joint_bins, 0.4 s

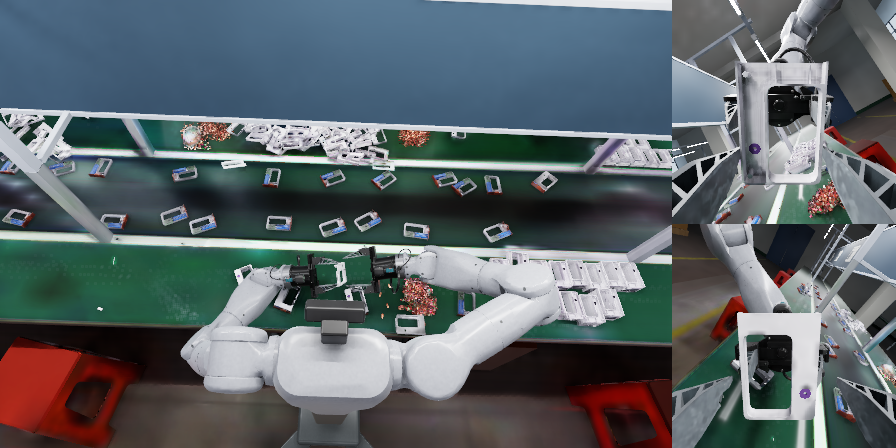R joints 13 -31 -54 -107 37 -42 14, 320 -40 220, 1 96 -30, 86 14 49, 82. L joints 79 -59 -53 -77 -36 -54 -63, 327 -14 189, 1 -96 29, -87 -15 -48, 63. Camera -147 10 1258, 52 -1 -85, 3 -100 3

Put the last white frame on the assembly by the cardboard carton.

121 126 135 127 126 133 126 255 128 128 128 128 128 128 128 160
